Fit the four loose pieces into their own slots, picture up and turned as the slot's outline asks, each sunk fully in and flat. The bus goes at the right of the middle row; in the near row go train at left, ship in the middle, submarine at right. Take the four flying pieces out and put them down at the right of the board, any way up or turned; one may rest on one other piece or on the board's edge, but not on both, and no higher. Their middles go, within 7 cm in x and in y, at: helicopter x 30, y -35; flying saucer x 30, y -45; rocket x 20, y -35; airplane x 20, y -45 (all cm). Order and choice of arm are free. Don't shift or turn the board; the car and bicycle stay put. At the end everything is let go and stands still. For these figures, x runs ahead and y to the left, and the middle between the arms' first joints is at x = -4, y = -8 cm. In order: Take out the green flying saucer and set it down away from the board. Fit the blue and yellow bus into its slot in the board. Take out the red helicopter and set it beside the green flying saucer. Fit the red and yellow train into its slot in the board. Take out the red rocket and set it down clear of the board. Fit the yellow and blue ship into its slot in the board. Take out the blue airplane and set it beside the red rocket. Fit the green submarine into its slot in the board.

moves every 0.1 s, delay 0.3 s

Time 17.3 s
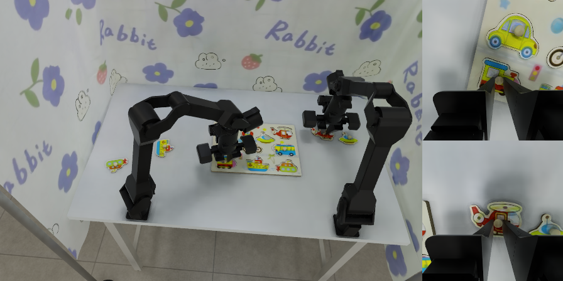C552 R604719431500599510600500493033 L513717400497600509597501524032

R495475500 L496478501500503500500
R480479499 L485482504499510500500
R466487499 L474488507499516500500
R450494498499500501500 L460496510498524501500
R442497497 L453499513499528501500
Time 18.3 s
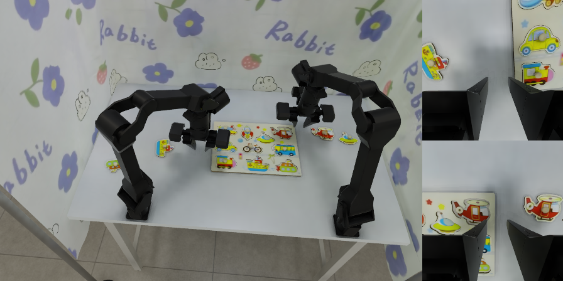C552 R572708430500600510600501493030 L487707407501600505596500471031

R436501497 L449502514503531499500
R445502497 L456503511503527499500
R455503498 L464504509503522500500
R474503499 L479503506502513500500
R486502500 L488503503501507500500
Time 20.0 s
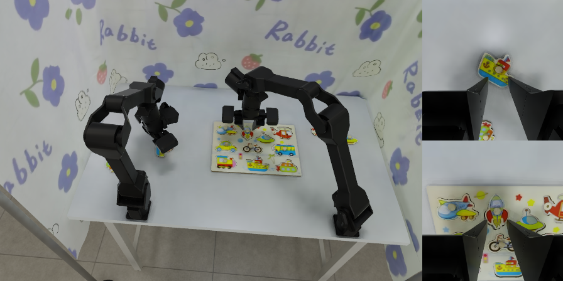C552 R534713431501599510600500493030 L459713416508600506557500418031

R500509501500500500494 L501508501500500500494
R500504500500500500473 L500504501500500500473
R500502499500500500481 L500502500500500500479
R500501499500500500489 L500500500500500500489
R500501499499500500491 L500500500500500500491
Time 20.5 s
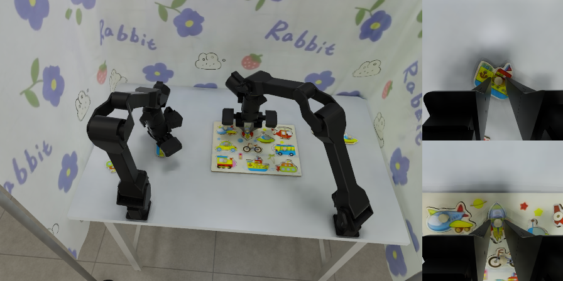C552 R534718433501599510600500492012 L460718417508600506557500418012

R501501500499500500491 L500501500500500500491
R500501500500500500491 L500500500500500500491
hold
hold
hold
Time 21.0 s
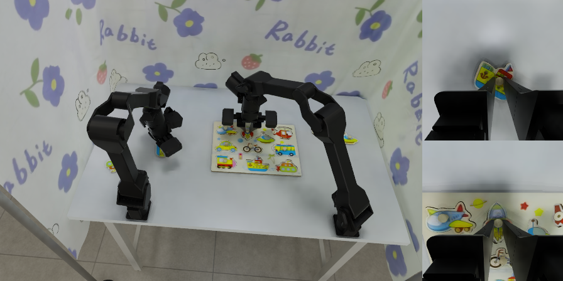C552 R534718433500599510600501492010 L460718417508600506557500418010

hold
R500495500 L500494499
R500489500 L500488500
R502481499 L503481500500499500491
R504476498 L506475500501497500491
R516480493 L521480496501489500491
R528487488 L534487492500483499491
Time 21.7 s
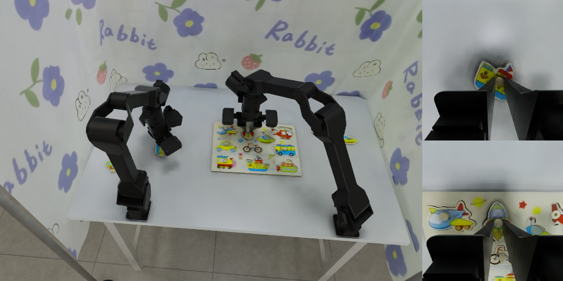C552 R534715432501600510600500493010 L461714416508600505558500418010

R543495482 L551494489500474499491
R550498478 L561497487500468499491
R555500476 L567499485499465498491
R556500476 L567499486499465498491
R556500476 L568499485499466499491
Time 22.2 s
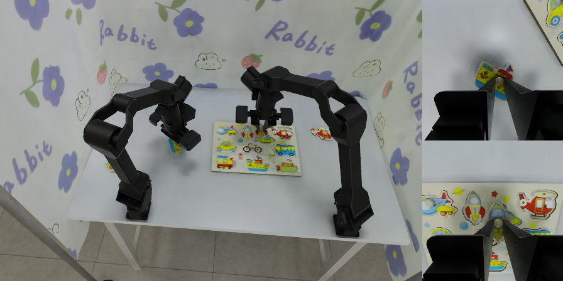C552 R551709425501599510600500492010 L480708412505600508582501443010

R555500476 L568499485500466499491
R556500475 L568498485500465499491
R556500475501500499491 L567499485499465499491
R553504476 L564502486499467499491
R549508478 L559506487499469499491
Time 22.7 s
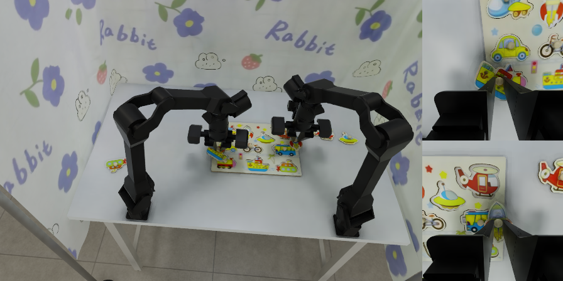C552 R579709412500600510600501492010 L514708404500599511600500499010

R536511485 L544509491500477499491
R525513490 L530511494500484500491
R511510496 L515510497500493500491
R504508499 L506507499
R500503501 L501503500
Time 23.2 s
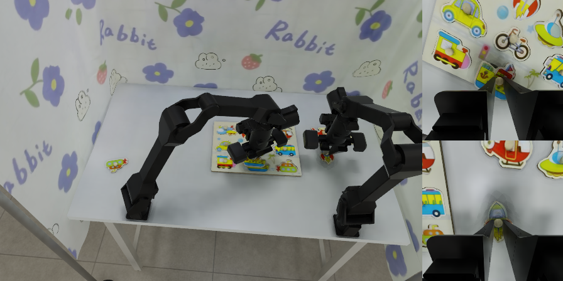C552 R600714402501600510600500492010 L539712399496599510590500544010

hold
hold
hold
hold
hold
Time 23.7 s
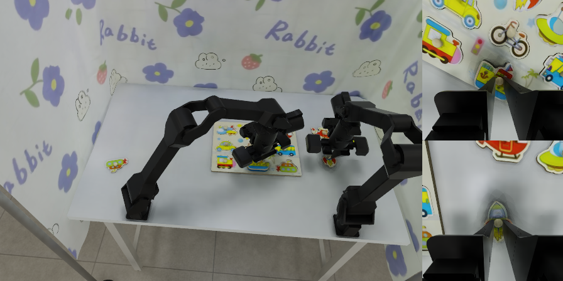C552 R601716402501599510600500493010 L540714398495599510589500546010

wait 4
R500501500 L501501500
R500502500 L500502500
R500504501 L500504500
R500506500 L500506500
R500507499 L500507500
R500506499 L500507500499500500491
R500505500 L500505500
R500504500 L500503500
R500502499
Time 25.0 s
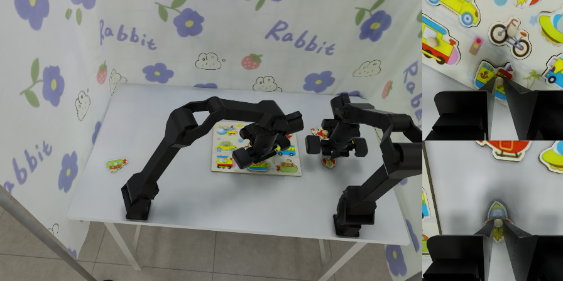C552 R601718402501599511600500493010 L540717398495599509589500546010

hold
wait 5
R500498499499500500522 L500498500500500500522
R500495499499500500522 L500496500500500500522
R500489500500500500519 L500492500500500500520
R500487500 L500488501
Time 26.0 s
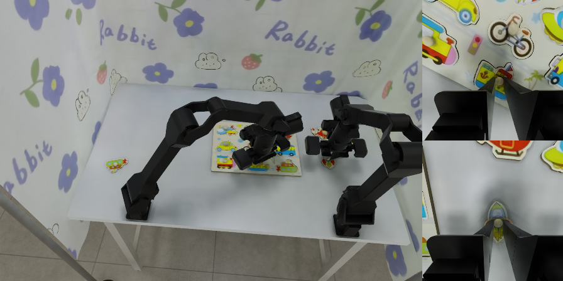C552 R601718402501599510600500493011 L540717398496600509589500546011

R498481501 L497482500500499500500
R496477502 L494478500500498500500
R484481505501499500500 L479482501501490500500
R474487509502498500500 L466489501501484499500
R461494513502498500500 L449497502501477500500
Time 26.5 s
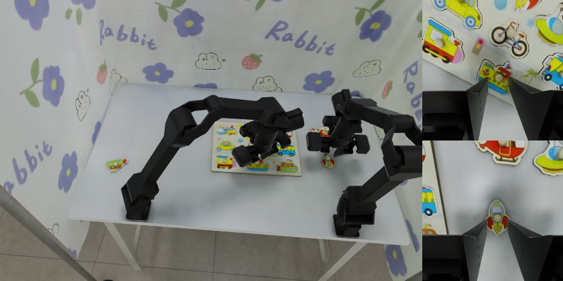C552 R600711402500600510600500493030 L539711398495600509589500546031

R454497516503498500500 L439500502502473500500
R450499517503498500500 L433501502502470500500
R449499517503498500500 L432501502502469500500
R449499517503498500500 L432501502502469500500
R449499518504497500500 L431501502502470500500
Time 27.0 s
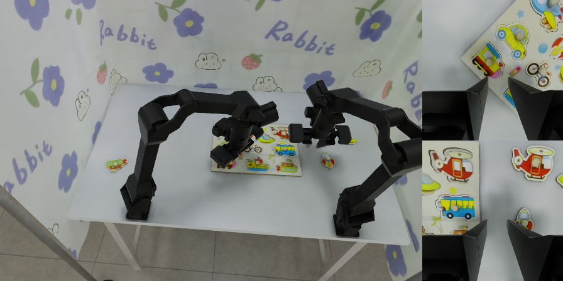C552 R581708409500599514600501496030 L513708399492599509563498577031

R449499518504497500500 L431500502502470501500
R449499518504498500500 L431500502501469502500
R449498518503498501500 L432500502500469502500
R449498517503498501500 L431500501500469502500
R450499517504498500500 L431500502499470502500
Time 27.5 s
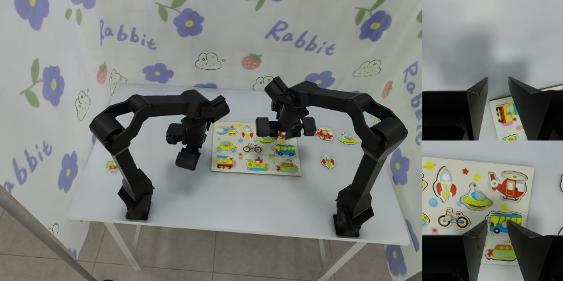C552 R555708418500598520600500501030 L479708400487599507515495599031

R449499517504497500500 L430500501498470502500
R449499517504498500500 L432501501498470501500
R450500517503498501500 L432502501498470501500
R458502515503498501500 L442503501498475501500
R465503512503498500500 L451503501498479501500
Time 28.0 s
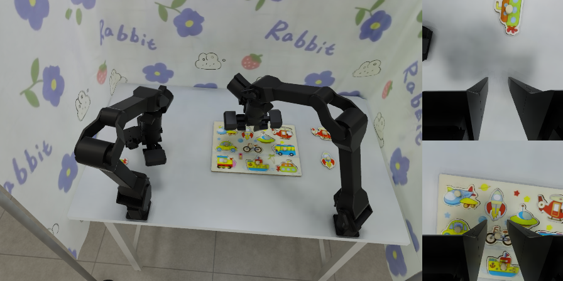C552 R529708427498597526600500505030 L444708400483598495462498592031

R480503508 L471503502499488501500
R490502504 L485502502500493500500
R497500502 L496501501
L498500500
hold
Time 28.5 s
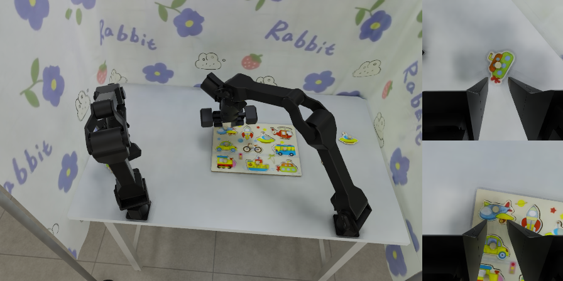C552 R515710432498596529600500508030 L425709400485598487436500577031

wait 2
R500503502 L498502499
R499505505 L496505497
R499510509 L494509495
R500512511 L492513493
R500514509 L493514494
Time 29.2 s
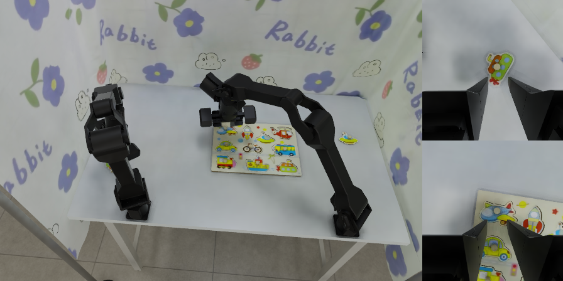C552 R514710432498596529600500508030 L424710400485598487435500576031

R499514506 L495514496
R499511503500500501495 L498511498500501501494
R500508501500500500495 L499508500500500501494
R501505500500500500472 L500504500500500500473
R501502500500500500480 L500501500500500500479
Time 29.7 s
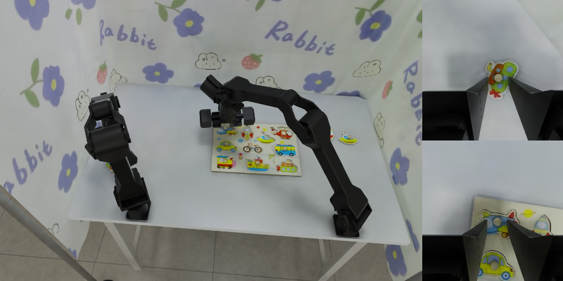C552 R514717436497596529600500507028 L421717397485598487435500576027

R501501500500500500489 L500500500500500500488
R500500500500500500491 L500500500500500500491
R500500500500500500491 L500500500500500500491
R500500500500500500491 L500500500500500500491
R500495500 L500494500
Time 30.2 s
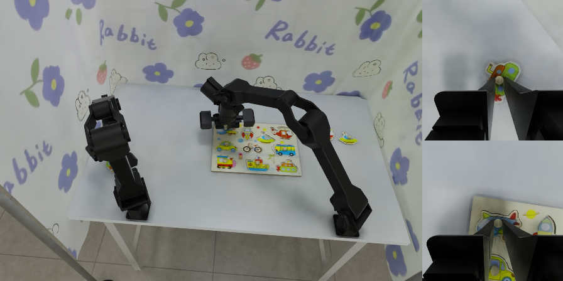C552 R514718436497595530600501507010 L421718397485598487435500576009

R500489500 L500488500
R503481499 L502480501500502500491
R505477498 L506475500500504500491
R517482495 L522480502500515500491
R527489492 L536488502500525500491
R540497488 L555495502500537500491
R548499485 L566498503500544500491
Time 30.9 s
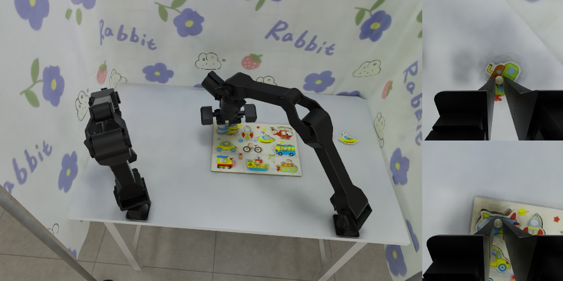C552 R517710435497595530600501507010 L424709397484598488442500581009

R553502484 L573500502500548500491
R553501484 L575500501500548500491
R553501484 L576500500501548500491
R552500483 L576499500501549500491
R552500483500500499491 L575499499501549500491
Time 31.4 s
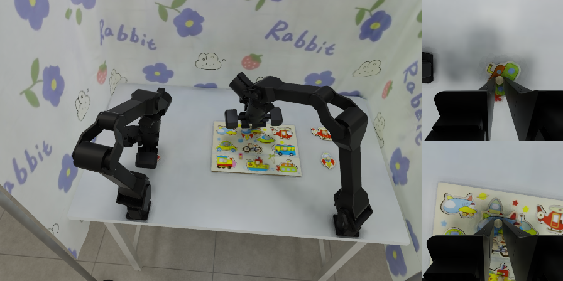C552 R541709428497596529600501507010 L456708399480598502514501599009

R552501484 L575499499500549500491
R553501483 L574499499501549500491
R553501483 L574498498501549500491
R553501483 L573498498501549500491
R553500484 L572498498501549500491
